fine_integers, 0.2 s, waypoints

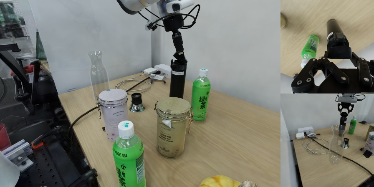R 692 -33 230, 18 -21 -96, 79 61 2, 63. Camera 126 -414 394, 58 68 -44, 74 -67 -5
69237,-3343,22951,12734,25787,-1608,6340

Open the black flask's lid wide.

69245,-3382,23022,13394,27143,-721,2359
